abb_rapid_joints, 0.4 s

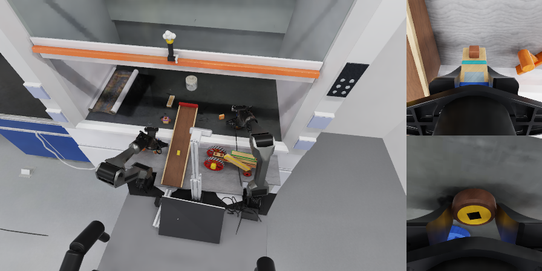R joints 19 107 -74 -1 39 5, 418 -169 19, 40 10 -91, -23 97 0, 51. L joints -11 53 -21 8 40 -23, 182 282 11, 42 2 -91, -9 100 -2, 31. Camera -461 -101 1108, 57 10 -82, 17 -98 1
T_ROB_R: MoveAbsJ [18.6,106.6,-73.6,-1.2,38.7,5.2], vmax, fine, tool0;
T_ROB_R: g_MoveTo 51.1;
T_ROB_L: MoveAbsJ [-10.8,52.5,-21.2,8.3,40.4,-22.5], vmax, fine, tool0;
T_ROB_L: g_MoveTo 31.3;

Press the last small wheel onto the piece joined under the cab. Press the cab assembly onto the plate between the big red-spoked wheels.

T_ROB_R: g_MoveTo 36.1;
T_ROB_L: MoveAbsJ [-2.9,42.0,-25.9,1.2,43.2,-18.2], vmax, fine, tool0;
T_ROB_L: g_MoveTo 15.4;
